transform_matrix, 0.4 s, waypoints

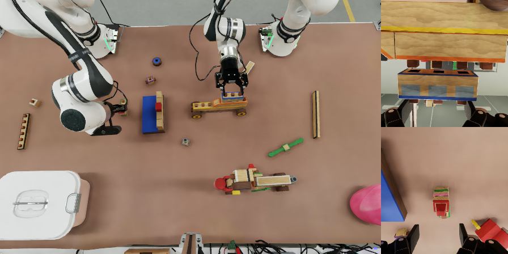R 420 -335 109, -54 -3 -84, 7 -100 -1, 63. L 392 200 168, 100 4 1, -4 100 -2, 77. Camera 830 28 933, -35 -2 -94, 0 100 -2
right matrix: 0.841 0.069 -0.537 0.420 0.065 -0.998 -0.027 -0.335 -0.537 -0.012 -0.843 0.109; gripper: 0.063
left matrix: 0.007 -0.045 0.999 0.392 -0.017 0.999 0.045 0.200 -1.000 -0.017 0.006 0.168; gripper: 0.077

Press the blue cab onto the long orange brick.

right matrix: 0.841 0.070 -0.537 0.420 0.065 -0.997 -0.027 -0.335 -0.537 -0.012 -0.843 0.110; gripper: 0.064
left matrix: 0.011 -0.045 0.999 0.392 -0.016 0.999 0.045 0.199 -1.000 -0.016 0.010 0.166; gripper: 0.037
